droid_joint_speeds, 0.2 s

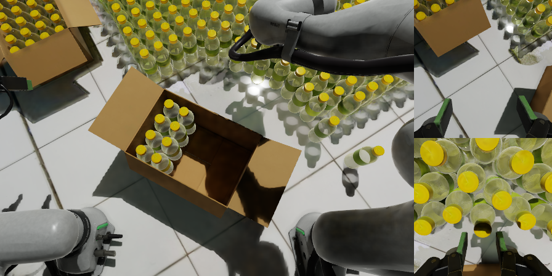R joints -11 14 30 -114 -9 127 54, 570 -204 201, 2 0 -100, -47 -88 -1, 45. L joints 6 -62 7 -161 1 125 10, 343 445 370, 44 -2 -90, 3 -100 4, 90. Camera 57 -47 925, 28 3 -96, 2 -100 -3

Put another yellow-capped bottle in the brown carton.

[0.00, 0.01, 0.00, 0.00, -0.01, -0.01, 0.01, 0.50, 0.00, 0.00, 0.00, 0.00, 0.00, 0.00, 0.00, 0.01]
